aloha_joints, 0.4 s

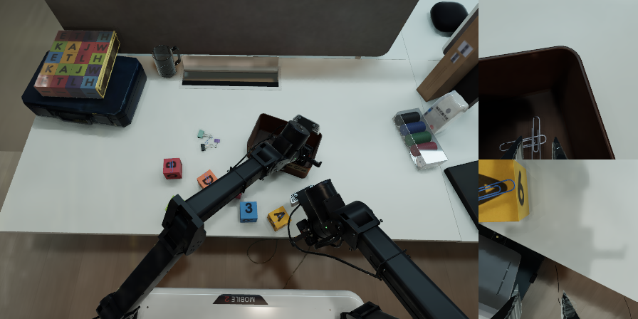R joints 28 76 56 -58 1 -1, 231 -185 104, 16 9 -98, 47 -88 0, 27. L joints -46 150 141 -33 -2 -10, 479 -178 86, 51 -50 -70, -60 -79 13, 18. Camera 55 -1 895, 42 2 -91, 3 -100 0
[-0.804, 2.621, 2.456, -0.578, -0.040, -0.169, 0.20, 0.482, 1.329, 0.983, -1.011, 0.015, -0.019, 0.31]

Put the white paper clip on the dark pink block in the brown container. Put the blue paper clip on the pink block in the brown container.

[-0.772, 2.504, 2.448, -0.708, -0.013, -0.232, 0.29, 0.482, 1.329, 0.983, -1.011, 0.015, -0.019, 0.32]
